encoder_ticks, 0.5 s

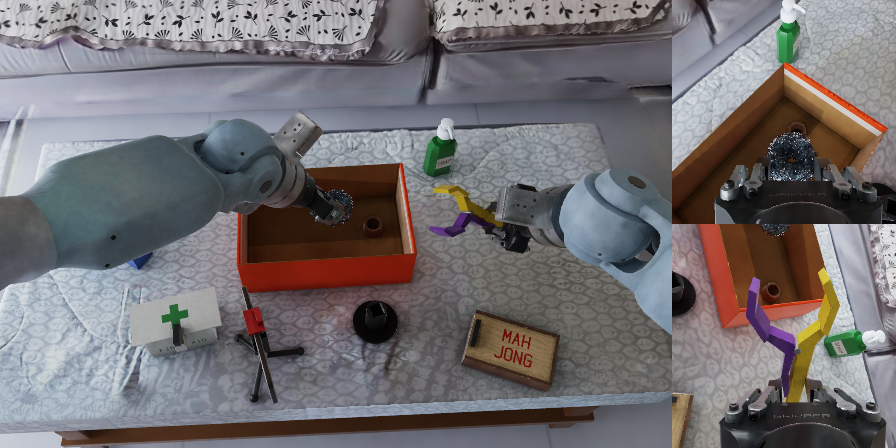R joints 14 28 -50 99 14 -39 -40, 598 -258 178, 52 16 -84, 85 -22 48, 25. L joints -44 -72 96 -71 -108 33 4, 651 -26 150, 33 -39 -86, -77 -64 0, 44. Camera 116 -3 967, 52 -2 -85, -5 -100 0
2212,2363,1483,3177,2206,1602,1593,25,1547,1224,3135,1235,822,2419,2096,44

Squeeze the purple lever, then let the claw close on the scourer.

2175,2344,1344,3395,2821,1648,2349,0,1444,1226,3209,1173,956,2363,2321,0
